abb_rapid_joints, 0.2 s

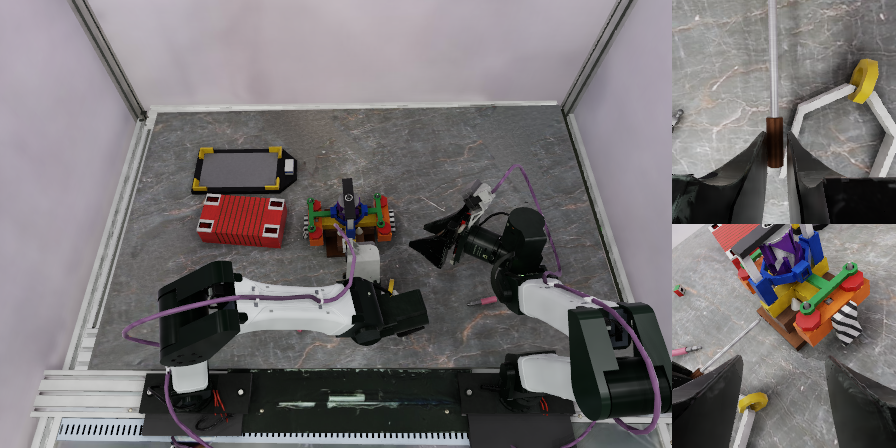R joints 6 73 18 43 -51 11, 279 -139 140, 53 84 -12, 77 -53 -34, 59. L joints -77 105 69 -46 -43 -78, 167 -11 63, 69 6 -72, 7 -100 -1, 12. Camera -172 6 956, 50 3 -86, 1 -100 -3
T_ROB_R: MoveAbsJ [5.8,73.3,17.6,43.2,-51.5,10.7], vmax, fine, tool0;
T_ROB_R: g_MoveTo 59.4;
T_ROB_L: MoveAbsJ [-77.0,105.0,68.9,-45.8,-43.2,-77.8], vmax, fine, tool0;
T_ROB_L: g_MoveTo 11.6;

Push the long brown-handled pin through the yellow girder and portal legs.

T_ROB_R: g_MoveTo 59.5;
T_ROB_L: MoveAbsJ [-75.7,103.2,67.6,-43.8,-42.2,-73.5], vmax, fine, tool0;
T_ROB_L: g_MoveTo 0.0;
